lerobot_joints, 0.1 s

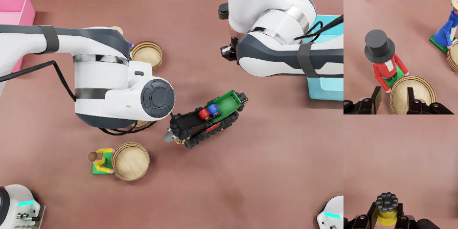R joints 27 13 13 -118 -21 127 46, 465 -197 186, 12 -20 -97, 13 -97 21, 29. L joints -55 4 -9 -132 36 118 -133, 315 179 192, 37 41 -83, 74 -67 0, 36. Camera -4 -1 896, 36 3 -93, 3 -100 -2
{"right_j1.pos": 26.8, "right_j2.pos": 12.7, "right_j3.pos": 13.2, "right_j4.pos": -118.2, "right_j5.pos": -20.6, "right_j6.pos": 127.1, "right_j7.pos": 45.6, "right_grip.pos": 33, "left_j1.pos": -54.9, "left_j2.pos": 4.0, "left_j3.pos": -9.0, "left_j4.pos": -132.2, "left_j5.pos": 35.7, "left_j6.pos": 117.8, "left_j7.pos": -133.0, "left_grip.pos": 41}

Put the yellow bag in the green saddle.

{"right_j1.pos": 26.2, "right_j2.pos": 11.7, "right_j3.pos": 15.3, "right_j4.pos": -114.8, "right_j5.pos": -13.3, "right_j6.pos": 119.3, "right_j7.pos": 36.7, "right_grip.pos": 0, "left_j1.pos": -54.9, "left_j2.pos": 4.0, "left_j3.pos": -9.0, "left_j4.pos": -132.2, "left_j5.pos": 35.7, "left_j6.pos": 117.8, "left_j7.pos": -133.0, "left_grip.pos": 41}
